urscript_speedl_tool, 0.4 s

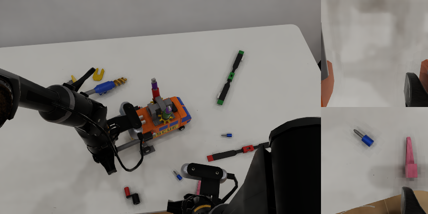R 89 662 145, 5 90 43, 99 2 -16, 27. L -130 660 259, 3 100 2, 43 0 -90, 15. Camera 718, 0 86 51, 100 0 0

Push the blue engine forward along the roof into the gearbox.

speedl(in_tool([0.000, 0.000, 0.000, 0.00, 0.00, 0.00]), a=5) # right
rq_move(188) # right
speedl(in_tool([-0.002, 0.001, -0.080, 0.00, 0.00, 0.00]), a=5) # left
rq_move(215) # left
